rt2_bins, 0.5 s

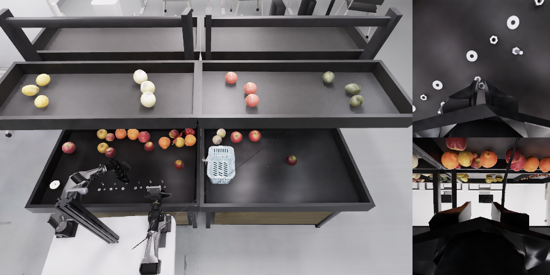R 188 -295 274, 94 -1 -34, 1 100 -1, 29. L 353 18 51, -4 1 -100, 63 78 -2, 12. Camera -445 -565 1627, 60 -2 -80, -4 -100 0

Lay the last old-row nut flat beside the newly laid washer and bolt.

0 128 128 128 128 128 128 167 106 115 97 128 127 114 255
